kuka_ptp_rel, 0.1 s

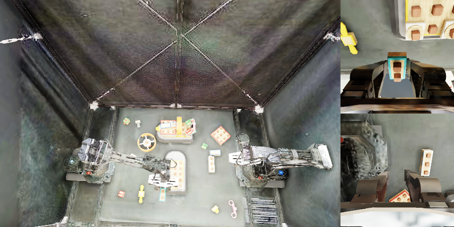R joints -2 -45 44 0 89 88, 1 -333 201, -1 0 -100, 0 100 0, 27. L joints -7 15 7 -22 67 -87, -136 64 115, -35 2 -94, -6 -100 0, 31. Camera -219 19 1228, 44 2 -90, 3 -100 0

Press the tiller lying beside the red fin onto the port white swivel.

R: GRIP(27.2)
L: PTP_REL {A1 0.49, A2 0.23, A3 -0.67, A4 0.12, A5 0.24, A6 -0.73}
L: GRIP(0.0)
